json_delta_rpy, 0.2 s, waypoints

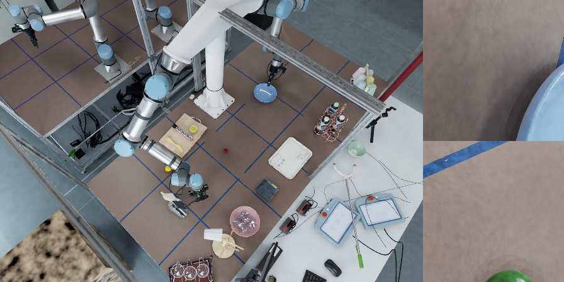R 460 -683 34, 0 0 -100, -43 -91 0, 77. L 233 441 28, 18 -50 -85, 28 -80 53, 7. Camera 901 -1022 1939, -31 33 -89, 74 68 0

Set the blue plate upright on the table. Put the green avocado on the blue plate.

{"right": {"position": {"x": 1.0, "y": 1.6, "z": -1.4}, "rotation": {"roll": 0.1, "pitch": -0.1, "yaw": 0.0}, "grip": 0.41}, "left": {"position": {"x": 0.0, "y": -0.4, "z": 22.1}, "rotation": {"roll": -0.1, "pitch": 0.0, "yaw": 0.1}, "grip": 0.00}}
